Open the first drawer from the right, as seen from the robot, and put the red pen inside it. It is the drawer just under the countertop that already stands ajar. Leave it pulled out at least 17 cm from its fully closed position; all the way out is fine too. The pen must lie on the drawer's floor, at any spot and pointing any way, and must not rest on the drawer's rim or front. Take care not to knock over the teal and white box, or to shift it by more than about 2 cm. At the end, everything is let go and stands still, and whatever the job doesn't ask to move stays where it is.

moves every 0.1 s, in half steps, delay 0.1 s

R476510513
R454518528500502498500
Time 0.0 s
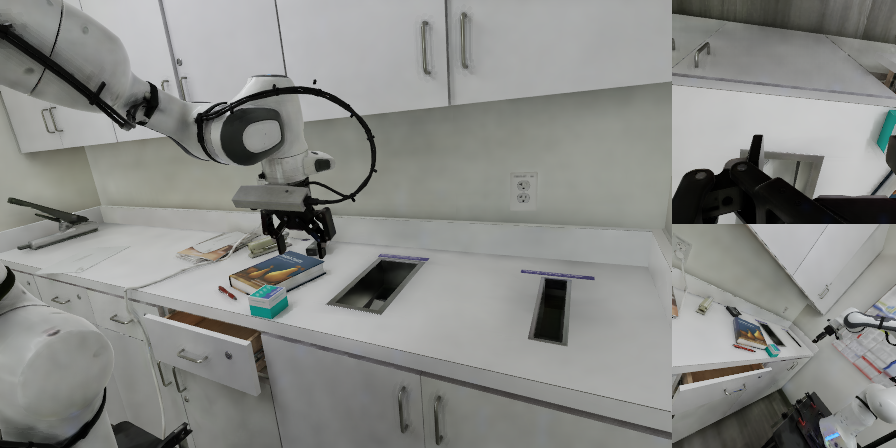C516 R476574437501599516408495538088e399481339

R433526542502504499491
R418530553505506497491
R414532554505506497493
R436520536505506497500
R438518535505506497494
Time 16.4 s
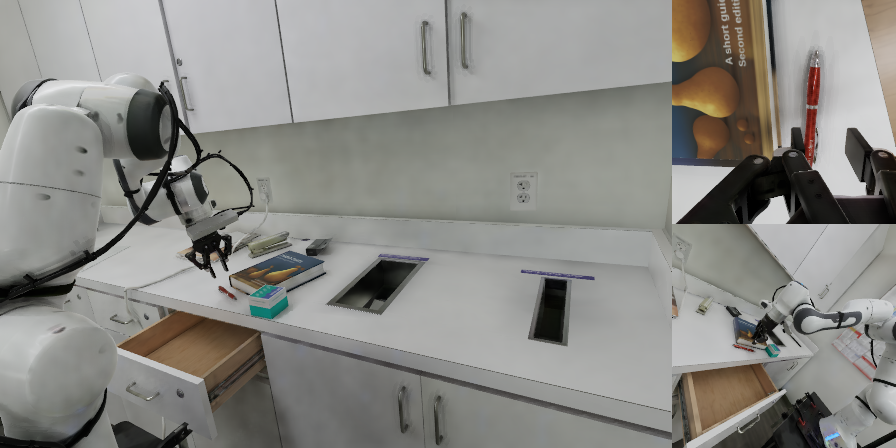C516 R403610515514599510425517437037e414497401

R511580513
R507566514506504501500
R505548514506504501500
R503532515506504501500
R503524515506504501500
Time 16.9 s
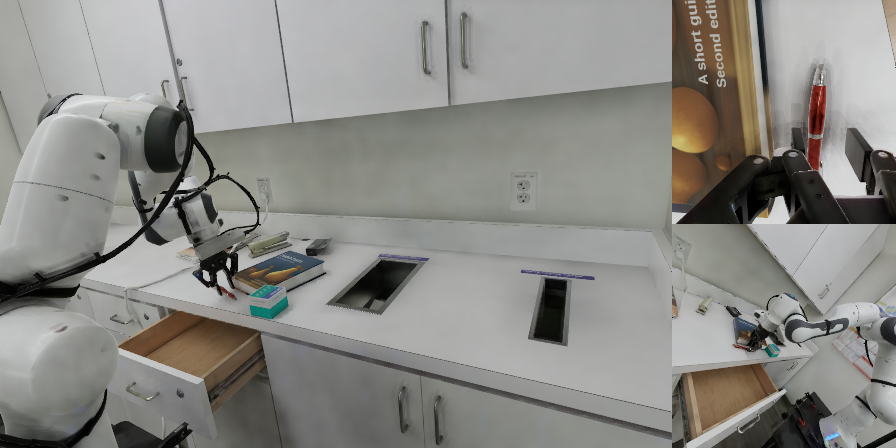C516 R405623515514599508424516436037e417502407

R503516515506504499495
R503512515506502499495
R501508513506502499488
R501508513506502501492
R501508513506504501487
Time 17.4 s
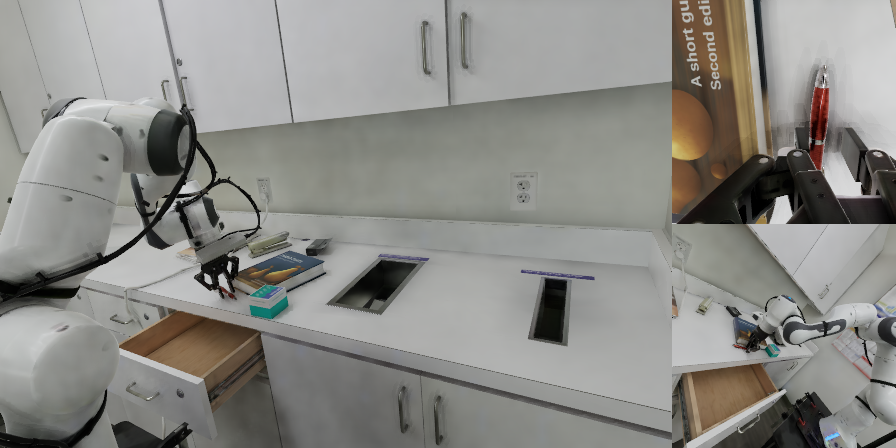C516 R405625515514599508425516436028e417503408

R503508513506504501494
R501508513506504501478
R502506511506502501482
R502506511506502501485
R502506511506502501488
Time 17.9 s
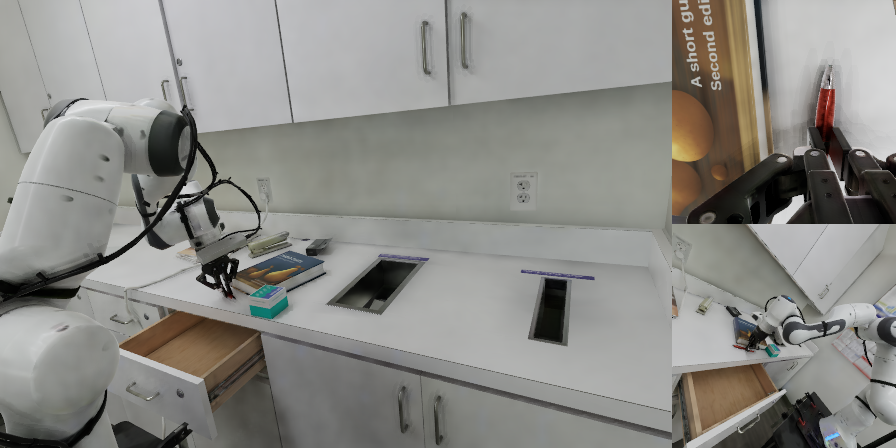C516 R405626516514599509424516437012e417504408

R500506508504502501488
R499506504504502501488
R500506500
R499506498
R499506494
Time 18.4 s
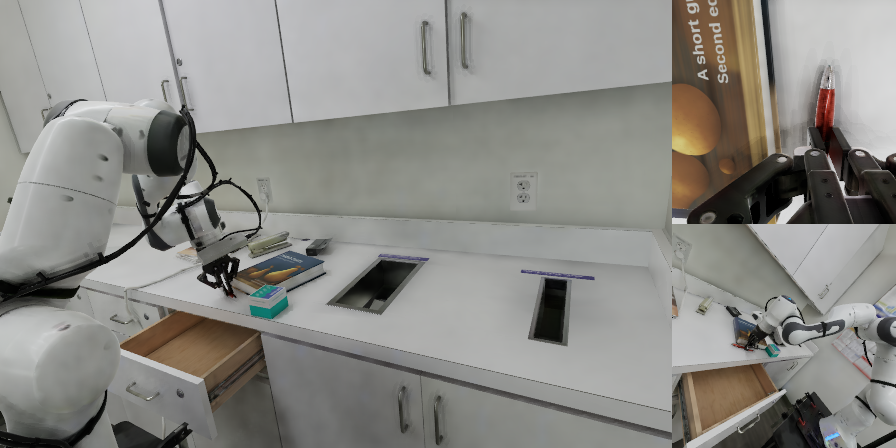C516 R405626518513598511424517438012e417504408

R499506494
R498488491
R494470488
R491442486
R488416483
R486406480
R487406474
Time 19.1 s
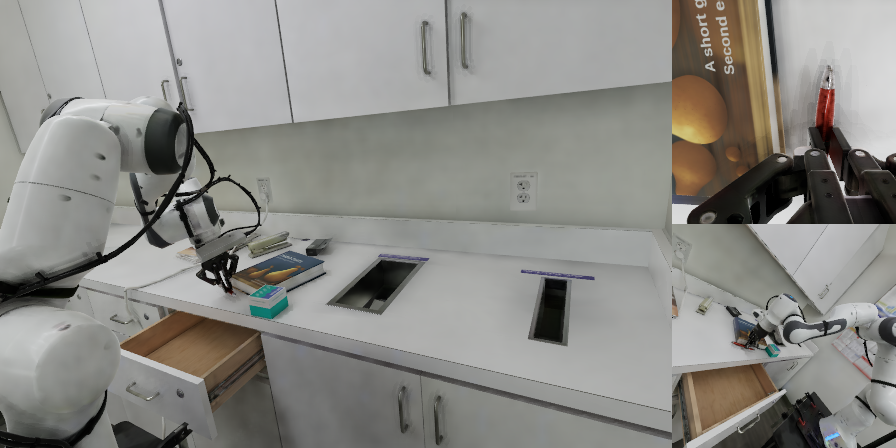C516 R404622519513598513423518439012e416502407

R493430470494498499490
R497454469492498498490
R499474469492498500490
R500482473494498501490
R500482475493498503490
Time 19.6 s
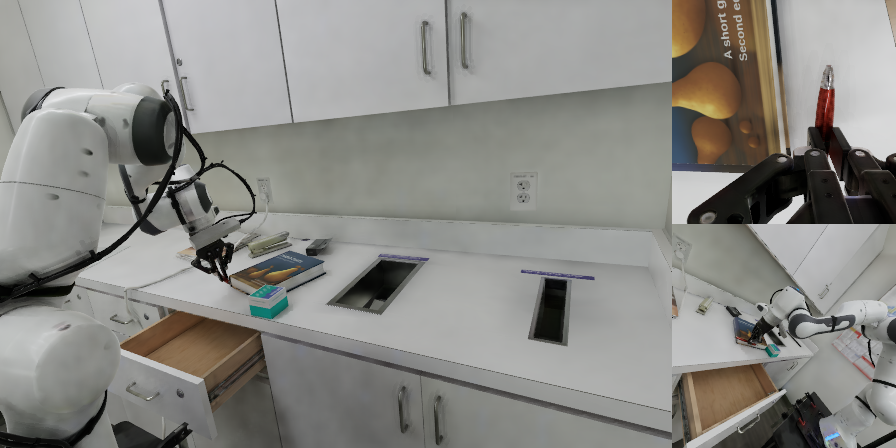C516 R403614518514598513423520439012e414499404

R499480477494498501490
R501480480496498501490
R499482485
R500490490
R499498494
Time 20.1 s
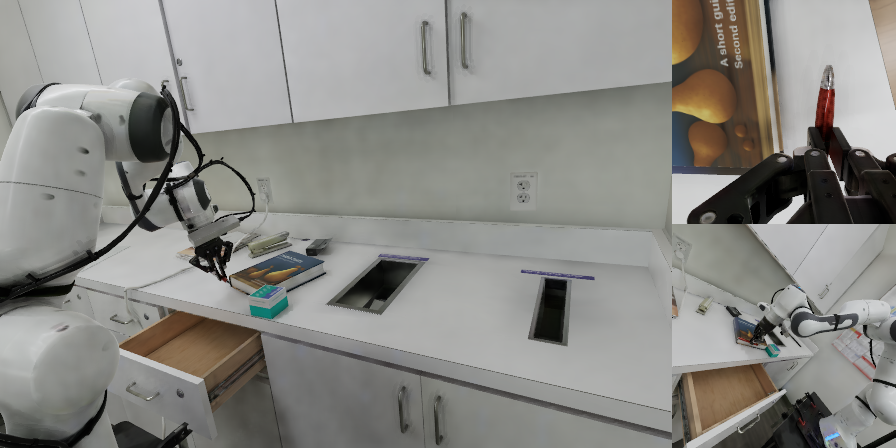C516 R403612516514598511423518438012e414497402

R500502500
R500504502
R499504504
R499502506
R499502506
R499502506
R499502506
R499502506
R499502506
R499502506
R499502506
R499502506
R499502506
R499502506
R499502506
R499500504
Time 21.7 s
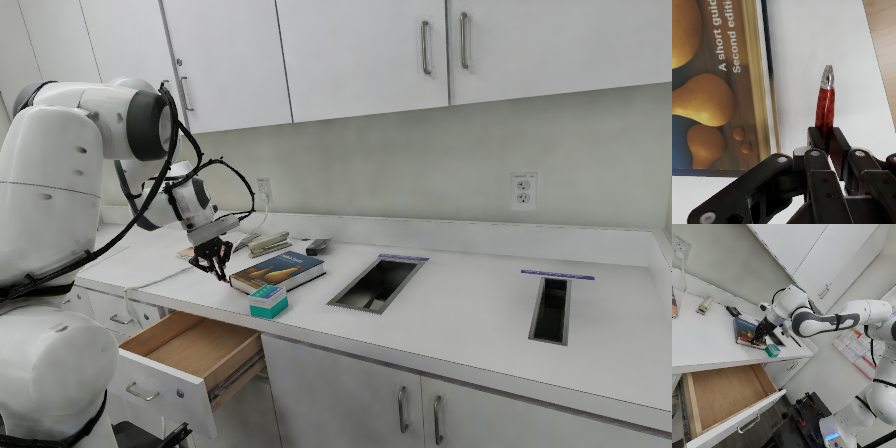C516 R403612515514598511423517438012e414497401

hold
hold
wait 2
R485502476497498503490
R473502450495498505490
R460502423492498508490
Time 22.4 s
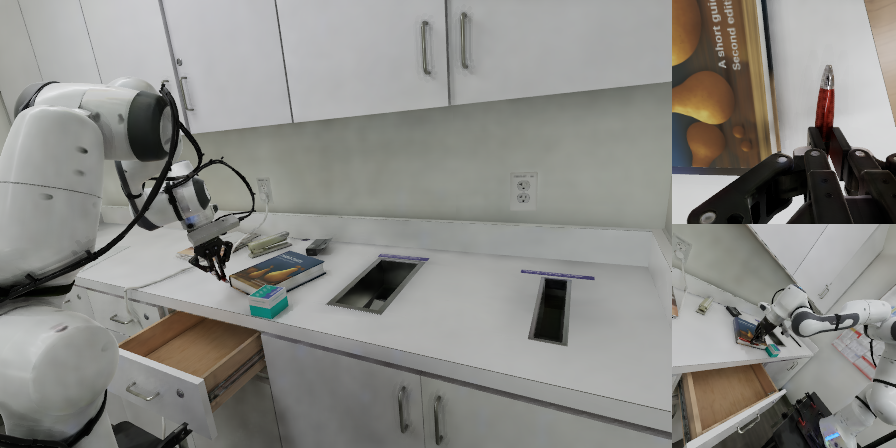C516 R402612515512599511423516438012e414497401

R459500402492500508490
R462494390492500506490
R480490411
R481492407496500501490
R479496405495500503490
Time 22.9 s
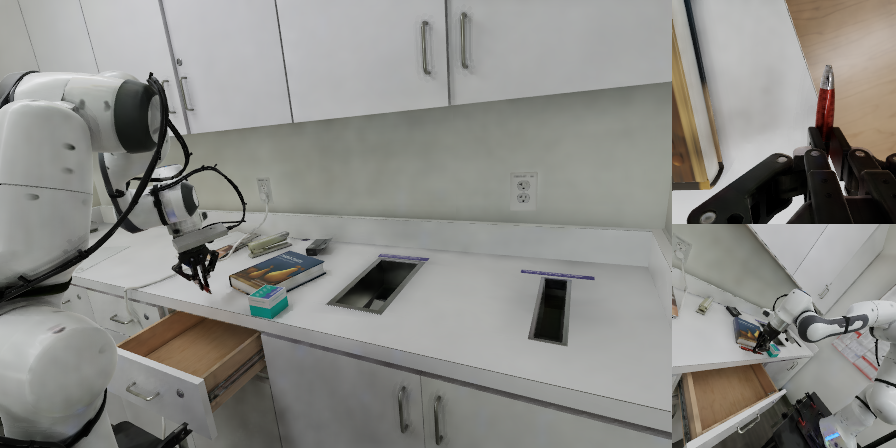C516 R393613503506600505422508437012e412493396

R472500393495500505490
R484500412
R487516417496498501490
R488534419496498501490
R484552418495500503490
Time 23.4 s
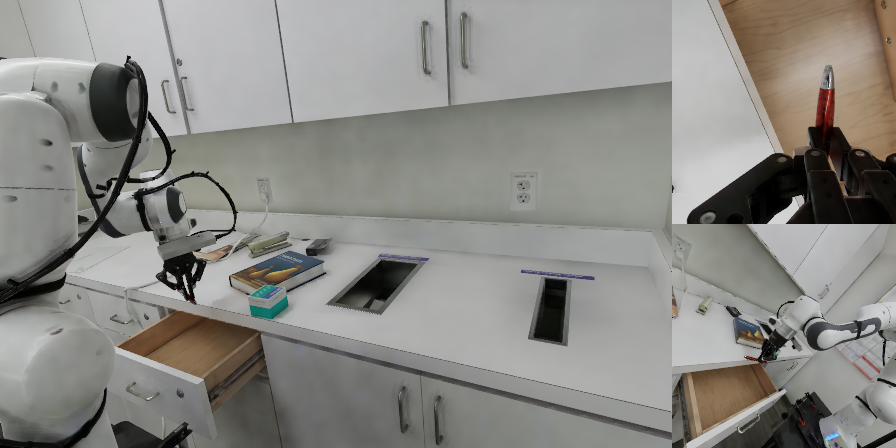C516 R387615491502600502422502437012e409489390

R491572432
R498584448
R502594464
R507574477
R508580485
